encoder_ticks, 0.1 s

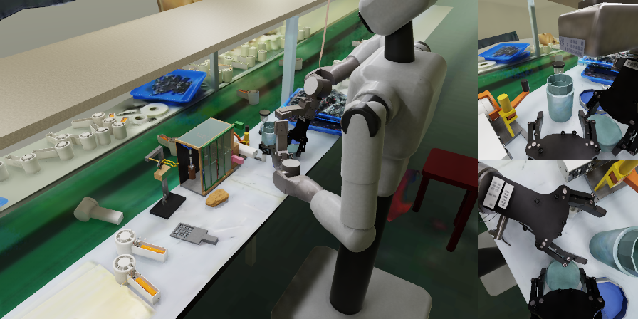R joints 75 61 -104 -118 67 50 1, 335 -143 29, 16 30 -94, 88 -47 0, 63. L joints 9 8 32 -95 2 2 -17, 401 -95 58, 63 -76 -14, -77 -64 0, 70. Camera -187 1022 825, 46 -69 -56, -84 -55 -1
2905,2736,861,701,2811,2621,2059,63,2150,2140,2415,962,2065,2066,1855,70

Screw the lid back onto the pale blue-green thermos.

2977,2737,855,685,2770,2706,2155,22,2150,2140,2415,962,2065,2066,1855,70
